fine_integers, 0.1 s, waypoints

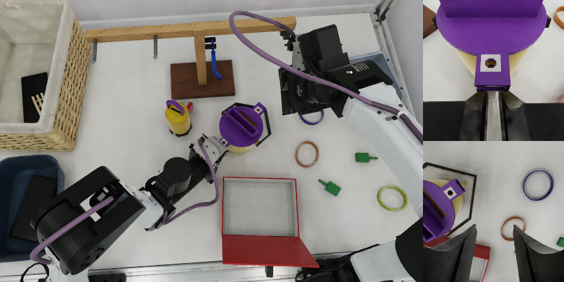R 370 -213 155, 45 5 -89, 15 -99 2, 43. L 311 -41 39, 64 -74 -22, -76 -66 1, 8. Camera 68 -4 811, 33 -1 -94, -7 -100 -1
36961,-21337,15458,-30294,-2360,-7297,4309,31147,-4135,3902,19281,-8720,15311,844

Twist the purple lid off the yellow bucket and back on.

34695,-14471,16406,-28255,-7576,-7146,4382,31098,-4200,3897,19318,-8875,15247,0
